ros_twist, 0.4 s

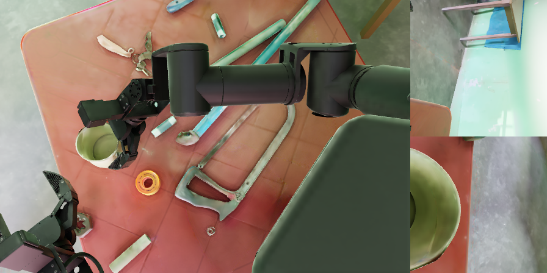R 491 84 56, 24 66 -72, 94 -34 0, 108. L 487 229 211, 96 -14 -25, -14 -99 -1, 108. Camera 169 61 836, 18 -21 -96, -75 -66 0

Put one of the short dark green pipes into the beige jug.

right_twist: {linear: {x: -0.033, y: -0.096, z: 0.115}, angular: {x: 0.00, y: 0.00, z: 0.00}}
right_gripper: {position: 0.108}
left_twist: {linear: {x: 0.000, y: 0.000, z: 0.000}, angular: {x: 0.00, y: 0.00, z: 0.00}}
left_gripper: {position: 0.108}
